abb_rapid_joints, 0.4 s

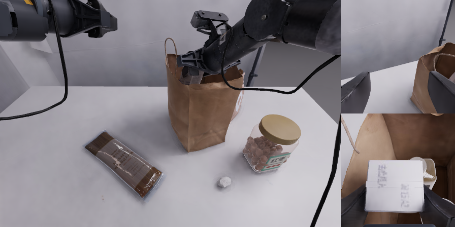R joints 43 99 -88 9 41 5, 415 -50 261, 57 41 -71, 40 -90 -20, 50. L joints -26 73 -75 5 27 -8, 373 157 394, 87 -34 -35, -36 -93 1, 61. Camera 10 0 479, 74 3 -67, 3 -100 -2
T_ROB_R: MoveAbsJ [42.9,99.3,-88.2,9.1,41.0,5.2], vmax, fine, tool0;
T_ROB_R: g_MoveTo 50.1;
T_ROB_L: MoveAbsJ [-25.5,73.2,-74.9,5.1,27.1,-8.0], vmax, fine, tool0;
T_ROB_L: g_MoveTo 61.2;

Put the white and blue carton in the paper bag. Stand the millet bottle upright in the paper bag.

T_ROB_R: MoveAbsJ [42.8,99.9,-87.5,9.9,40.4,5.0], vmax, fine, tool0;
T_ROB_R: g_MoveTo 8.1;
T_ROB_L: g_MoveTo 62.2;
